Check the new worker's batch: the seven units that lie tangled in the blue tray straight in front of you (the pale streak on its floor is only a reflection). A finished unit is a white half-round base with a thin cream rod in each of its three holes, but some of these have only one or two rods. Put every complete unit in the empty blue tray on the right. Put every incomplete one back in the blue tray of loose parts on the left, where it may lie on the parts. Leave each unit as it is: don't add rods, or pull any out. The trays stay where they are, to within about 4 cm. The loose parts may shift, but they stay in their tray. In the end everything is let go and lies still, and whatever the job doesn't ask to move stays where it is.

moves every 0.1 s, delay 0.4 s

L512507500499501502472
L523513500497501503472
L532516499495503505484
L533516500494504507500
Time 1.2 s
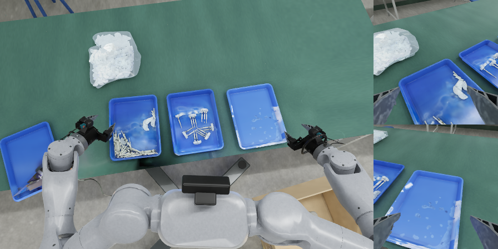C571 R609762338470559575593500537082e624681225 L413761346535557574591500458083e404718222

L535515500494505507500
L534515500494505508500
L534516500494505508500
L534515501494505507500
L534515501494505507500
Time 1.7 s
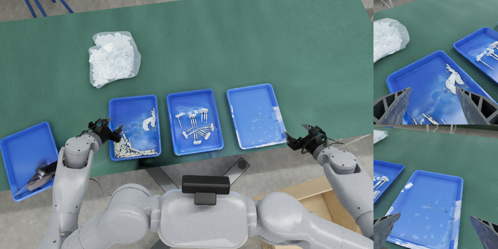C571 R609762338470559575593500537082e624681225 L424768346531566568589504455054e403719225

L534515501494506507500
L535515501493506506500e492500536
L534514502494505506500e495502538
L531514502494506507500
L532515501493506506500
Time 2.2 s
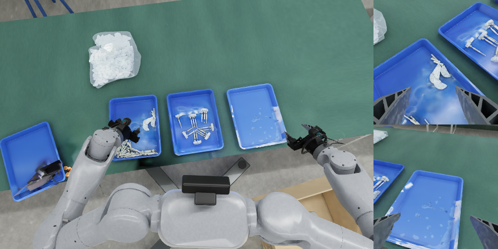C571 R609762338470559575593500537082e624681225 L440777346526578557585510448054e399720236

L533514503494505506500
L534514503494505506500
L528514504494506508500
L528514505494506508500
L529513505495506507500
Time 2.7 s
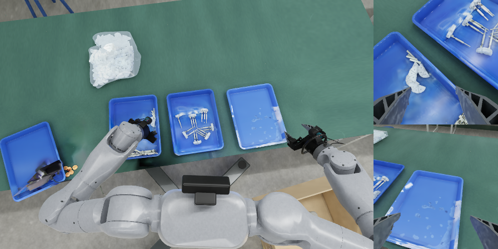C571 R609762338470559575593500537082e624681225 L457786345521588543579511439054e398722255

L531513505495507506500
L532514503493507506500e527490551
L532514505494506506500
L519506506498504504500
L517506503496504503500e520491526
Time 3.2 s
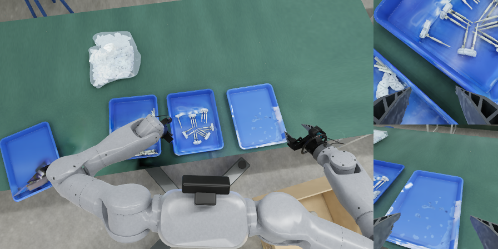C571 R609762338470559575593500537082e624681225 L473795345514595529572511431054e402716282

L518510501494504504500e525488530
L517506503497504503500
L513505502496504503500
L512507500494504504500
L512505503496504503500
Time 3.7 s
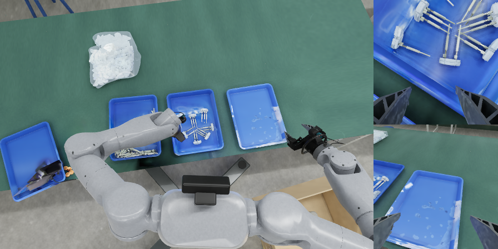C571 R609762338470559575593500537082e624681225 L483801345509598518566508425054e412713299

L509503502496504503500
L506503501496503503500
L506502502497503503500
L505502501497503502500e517486512
L505501502498502502500e516486511
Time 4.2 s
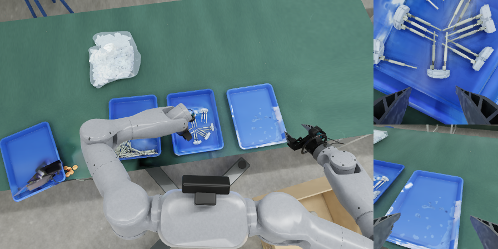C571 R609762338470559575593500537082e624681225 L491805345505600508560504420054e424709311

L503501503498502502500
L505502501498502502500
L503502501e514488508
L502501500e510488506
L498499503
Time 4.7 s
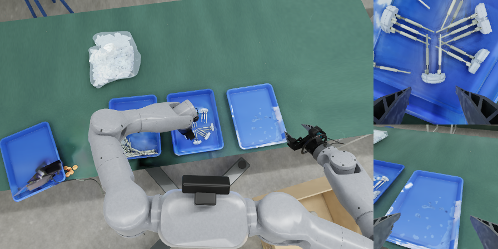C571 R609762338470559575593500537082e624681225 L494806346501600502556501417054e432703317

hold
hold
hold
L501509500
L502519500
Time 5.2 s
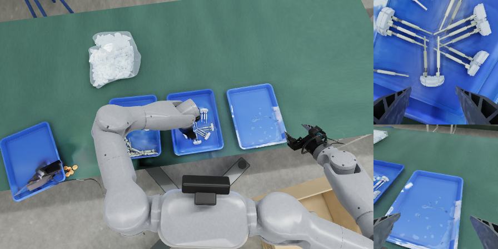C571 R609762338470559575593500537082e624681225 L495807346500600500555500417054e436700319

L501522497
L500520497e516499505
L500515498e516493506
L498510502
L499505502500500500495
L500502500499500500495
L500501499499500500493
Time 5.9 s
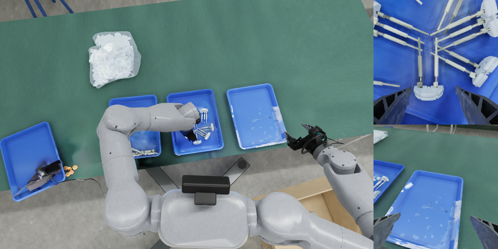C571 R609762338470559575593500537082e624681225 L496815345501600500555500417054e440702320

L500501499500500500493
L499501499500500500493
L499501498500500500493
L499501499500500500493
L499501499500500500493
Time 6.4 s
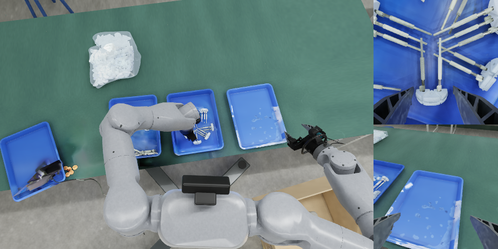C571 R609762338470559575593500537082e624681225 L495817346500600500555500417046e442701321

L499501500500500500493
L499500500500500500495
L499500500500500500495
L500494500500500500506
L500488500
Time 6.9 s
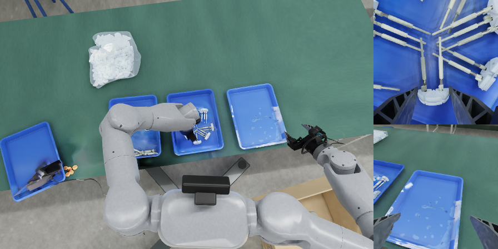C571 R609762338470559575593500537082e624681225 L496817346500600500555500416038e442701321

L501479502e502476505
L502474503e503471505
L501473505
L501474502
L501484502
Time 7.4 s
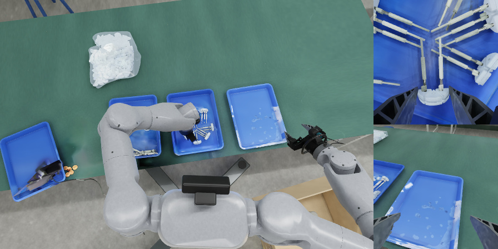C571 R609762338470559575593500537082e624681225 L495815345500600499555500416038e441700321

L502493503e504490502
L502498501e506493502
L502497501
L502498501
L502498501
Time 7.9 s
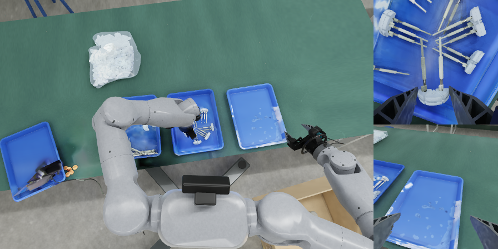C571 R609762338470559575593500537082e624681225 L495805346500600500555500417038e440690322

L502499501
L502499501
hold
hold
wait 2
R489506501499499498473 L487500498
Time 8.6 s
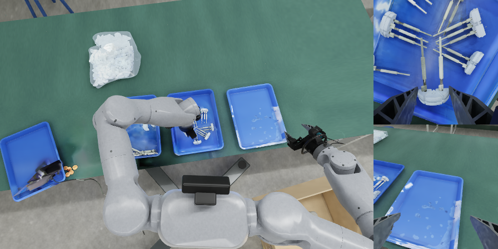C571 R609762338470559575593500537082e624681225 L495804346500600500555500416038e441688322

R477511502497499497473 L475499496500499500500
R467515502495497496484 L464500495500497501500
R466516502494495494500 L464500495500497501500e480487494
R465516502493495494500 L464500495500496500500e481486493
R466514503493495494500 L463499496500497501500
R465514504494495494500 L462499495499497501500
R465514504494495495500 L464499495499496500500
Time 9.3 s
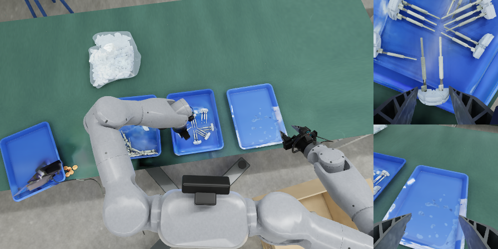C571 R601766339473564572592496539055e625682228 L486804344500600500556500417038e434686320

R464515503493494495500 L464500495500496500500
R465515503493494494500 L464500494500496500500
R464514504494494495500 L465500494500496500500
R464513504494494495500 L464499495500497500500
R464514503493494495500 L464500494500497500500
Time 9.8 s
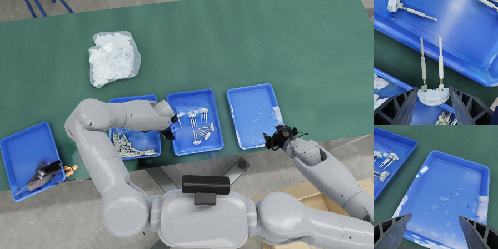C571 R585774340477575561588490546055e627685240 L469803342500600500561500421038e424681315

R464514504493494495500 L464500494500496501500
R465513505494494495500 L468509494499496501500
R465513505494494495500 L472517495500496500500
R465514505493493495500 L480525495500497500500
R464514504493493495500 L488530495
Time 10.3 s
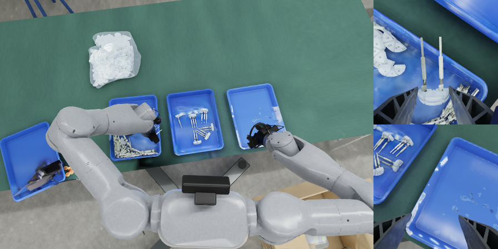C571 R570782341481585549583487554055e627690257 L451803339500600500565500424038e414679308

R465514504494494496500 L495525496
R465515504493494496500 L499519496
R466515504493494496500 L500510498499500500515
R465514504493493496500 L499504498499499500515
R466515503493493496500e468502542 L500501499500499500509e497504498
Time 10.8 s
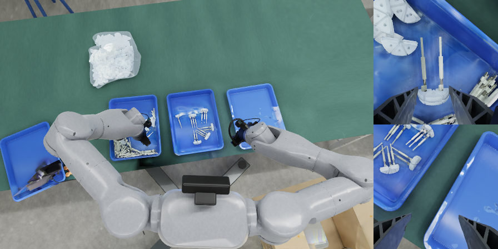C571 R554789342486592537577487563055e621696278 L441813338500600501568500427038e411683306

R465514504493494496500e465498541
R470511506494493495500 L499490498
R472510506494493496500 L499477498
R480508503494495497500 L499472502
R486505502495496497500e475486521 L499477502
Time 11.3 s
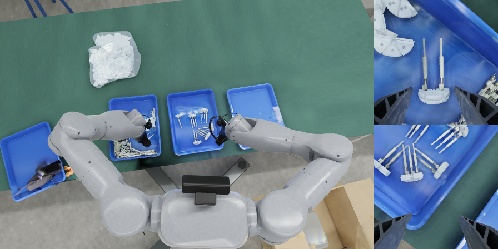C571 R540797342490597523570490571055e610700295 L442816338500600500569500427052e412686307

R491504501496497498500e478481519 L499481501
R494501505499497498500 L499485500
R496500504499498498500 L499489500
R495502501497497498500e482487512 L499495499
R494503501496497498500e478483514
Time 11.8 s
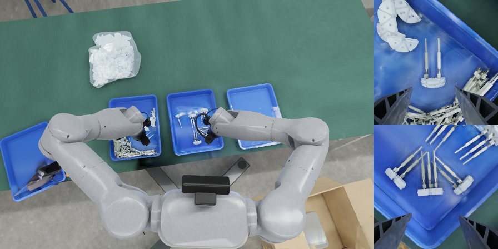C571 R528802343495599510562495578055e594699309 L441806337500600500569500427052e409680303

R495501505498497497500
R495500504498497498500
R495502501497497499500e482489508
R496502502498498499500e480486509
R497500504499498498500 Le505496504
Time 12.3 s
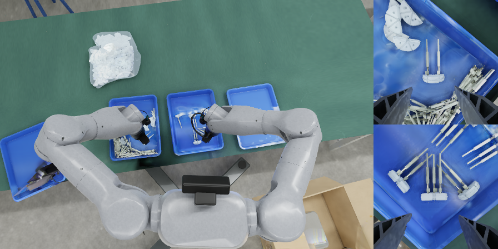C571 R526804343497600505559498581055e586693314 L441803338500600500569500427052e407678302

R497500503 Le505495504
Re490493503
Re492493503
R501499502
hold
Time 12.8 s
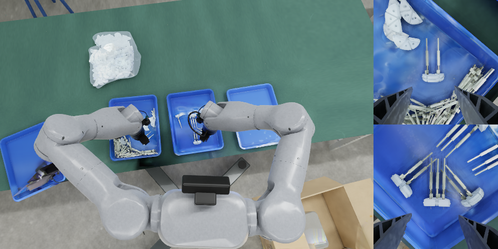C571 R523804344499600500556500583055e578690318 L441803337500600500569500428052e408677302

hold
hold
hold
R499510502
R499519503
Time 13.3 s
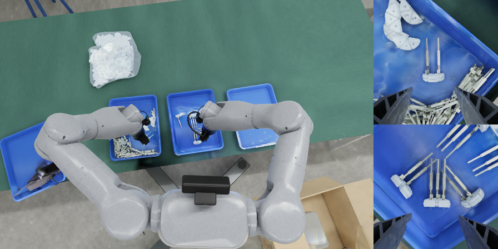C571 R523804344500600500556500583055e576688318 L441803337500600500569500427052e408677302

R499523499
R499521498e484507503
R499517498e484503503
R501512499
R500506499500499500495
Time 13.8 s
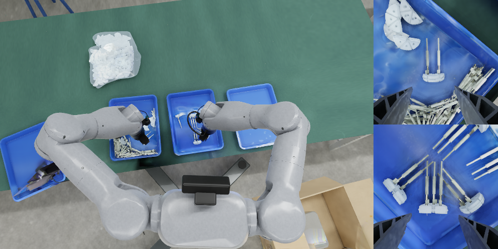C571 R523809346500600501556499583055e574690319 L441803337500600500569500427052e408677303

R500504498499499500495
R500502499499500500493
R501501498500500499493
R500501497500500499493
R500501497499500500493
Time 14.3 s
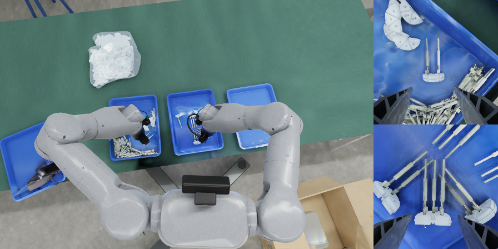C571 R523815346500600501555500583053e570693320 L441803337500600500569500427052e408677303

R500501499499500500493
R501501500500500500493
R501501500500500500493
R501500500500500500495
R501500500500500500495
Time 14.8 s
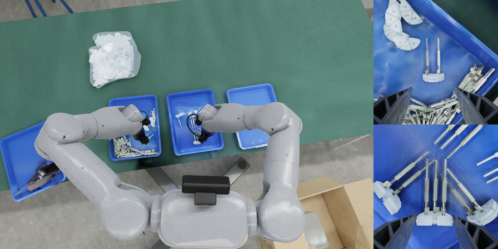C571 R522815345500600500555500583041e570693320 L441803337500600500569500427052e408677303

R501494500500500500506
R501488500
R499479501
R498474503e501476501
R498472503e499473501
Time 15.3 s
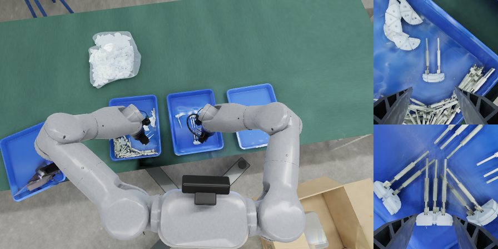C571 R523815345500600500555500583040e570692320 L441803337500600500569500427052e408677303

R499473504
R498483503
R499492503
R498497501
R498498500
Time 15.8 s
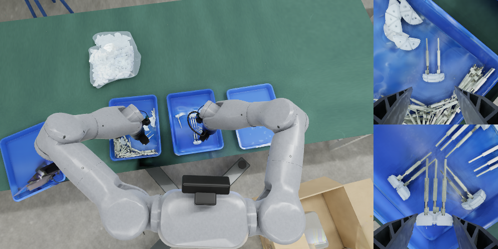C571 R523806345500600499556501583040e571685320 L441803337500600500569500427052e408677303

R498498500
R498498500
R498498501
hold
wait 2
R512499500 L513500503500502500500
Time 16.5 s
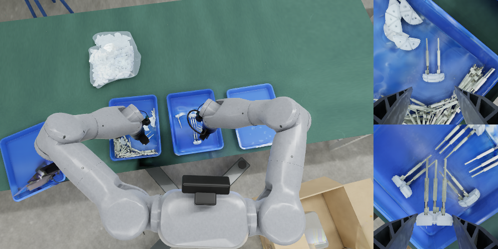C571 R523802345500600500555500583040e572682319 L441803337500600500569500427052e409677303

R524499500500501500500 L526499506
R534500500501503499500 L533500508500505500500
R535500500500503500500 L533501507500507500500
R536500500500503500500 L533500507500506501500
R536500501500504500500e516490493 L533500507500506501500
R535499499500503500500e515490492 L534501508501507500500
R536499501501502499500 L534501507501506500500
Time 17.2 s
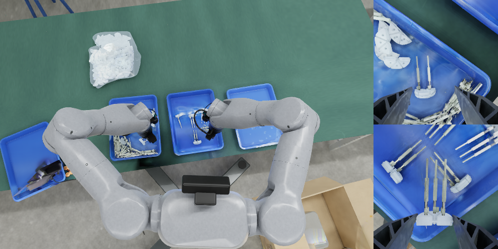C571 R532802345500600500556500583040e577680318 L451802340501600500565499424052e414677308

R535499500500503499500 L534501507500506500500
R535500499500504500500 L534500508500506500500
R535500500500504500500 L534501507500506500500
R536500499500503500500 L535501507500506500500
R535499501501503500500 L535501506500506500500
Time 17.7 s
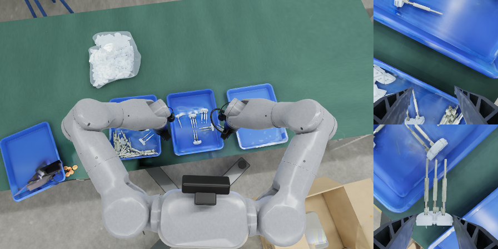C571 R549801345500600500560500580040e587676314 L468802344500600500557500418052e425679316

R536499501500504499500 L535501507500506500500
R535500501500504499500 L535502506500506500500e534502508
R535501501501503500500 L535502507500506500500e536501507
R532509500501503500500e514507491 L533502508500507500500
R529517500500504499500 L533502508501506500500
